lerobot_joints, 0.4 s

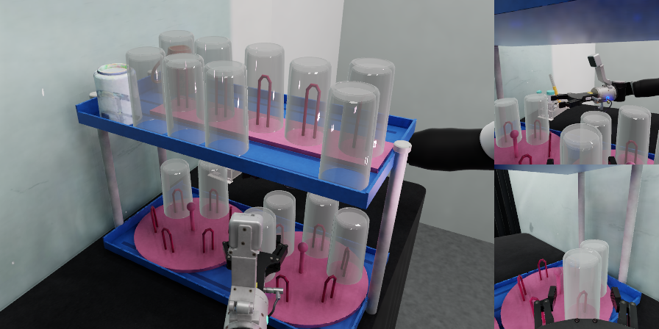R joints 34 26 -28 -48 38 -14 50, 621 -157 138, 65 76 1, 76 -65 0, 71. L joints -6 35 21 -88 -36 -6 -45, 460 54 136, 42 -91 -1, -91 -42 0, 71. Camera 165 589 631, 44 -75 -49, -86 -50 0
{"right_j1.pos": 34.0, "right_j2.pos": 25.6, "right_j3.pos": -28.3, "right_j4.pos": -48.3, "right_j5.pos": 38.1, "right_j6.pos": -14.2, "right_j7.pos": 49.7, "right_grip.pos": 99, "left_j1.pos": -6.1, "left_j2.pos": 35.3, "left_j3.pos": 21.4, "left_j4.pos": -87.5, "left_j5.pos": -35.8, "left_j6.pos": -6.4, "left_j7.pos": -45.4, "left_grip.pos": 99}

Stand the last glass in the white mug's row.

{"right_j1.pos": 34.0, "right_j2.pos": 25.6, "right_j3.pos": -28.3, "right_j4.pos": -48.3, "right_j5.pos": 38.1, "right_j6.pos": -14.2, "right_j7.pos": 49.7, "right_grip.pos": 100, "left_j1.pos": -8.4, "left_j2.pos": 33.1, "left_j3.pos": 23.1, "left_j4.pos": -86.4, "left_j5.pos": -34.5, "left_j6.pos": -5.4, "left_j7.pos": -44.3, "left_grip.pos": 100}
